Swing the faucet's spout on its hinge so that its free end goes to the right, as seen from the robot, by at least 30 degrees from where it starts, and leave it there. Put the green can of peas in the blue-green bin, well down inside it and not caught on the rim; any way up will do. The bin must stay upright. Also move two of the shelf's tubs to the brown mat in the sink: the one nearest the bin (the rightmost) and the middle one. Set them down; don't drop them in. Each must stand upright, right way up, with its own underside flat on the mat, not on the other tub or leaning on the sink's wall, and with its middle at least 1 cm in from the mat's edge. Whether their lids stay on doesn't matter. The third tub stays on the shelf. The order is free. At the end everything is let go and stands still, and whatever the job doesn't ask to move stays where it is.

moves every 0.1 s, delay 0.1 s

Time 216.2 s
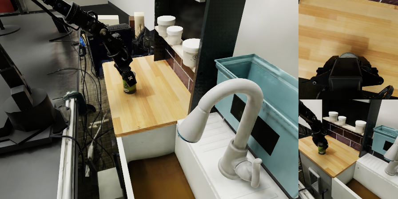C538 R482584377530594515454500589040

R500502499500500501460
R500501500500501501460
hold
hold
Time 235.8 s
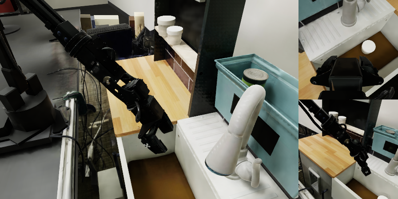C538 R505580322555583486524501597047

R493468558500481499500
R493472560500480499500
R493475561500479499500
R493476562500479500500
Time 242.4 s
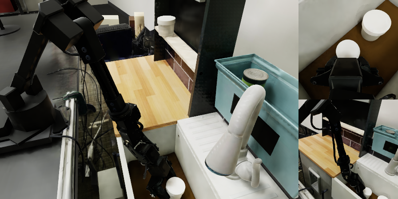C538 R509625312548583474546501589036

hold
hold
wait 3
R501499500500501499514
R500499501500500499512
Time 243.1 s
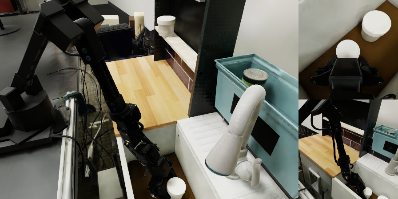C538 R509625312549583473546501589037

R500500501500500500510
hold
hold
hold
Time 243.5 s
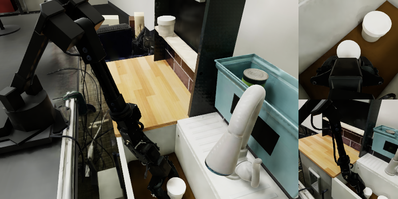C538 R510624312549583473546501589047

hold
R493496503503497505500
R486492507505495509500
R485482506503496505500
R486474505500497501500
R492463503500494500500
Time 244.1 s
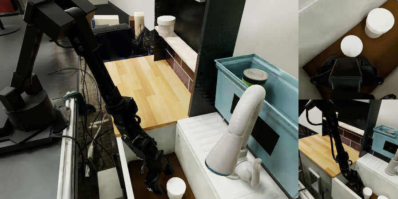C538 R506621315545587479540501592047

R497454500500491500500
R500455497500494499500
R500461496500498498500
R498473496
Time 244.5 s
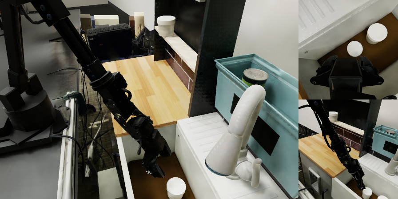C538 R505603318547587486529500596047

R498480496
R497490496
R497496496
R497498497
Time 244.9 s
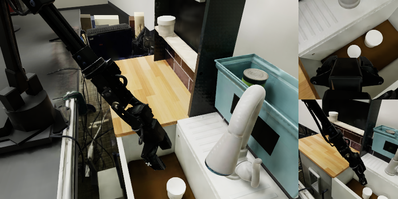C538 R505599317548587485528500596047

R497499497
R497499497
R497499497
R497499498
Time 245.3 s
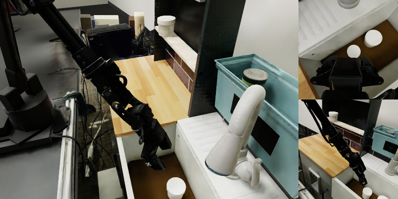C538 R505599317548587485529500596047

R498499498
R499500499
hold
hold
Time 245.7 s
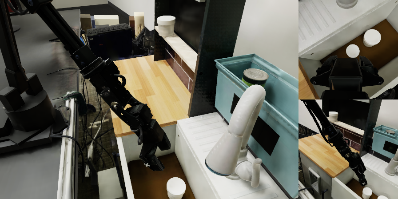C538 R505598317547587485530500596047

hold
hold
hold
hold
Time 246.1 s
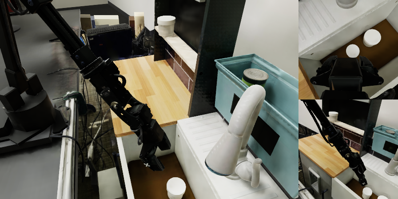C538 R505598317547587485530500596047

hold
hold
hold
hold
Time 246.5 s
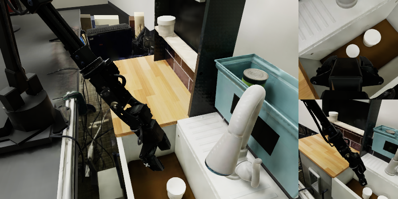C538 R505598317547587485530500595047

hold
hold
hold
hold
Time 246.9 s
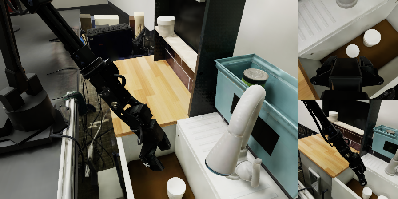C538 R505598317547587485530500595047

done
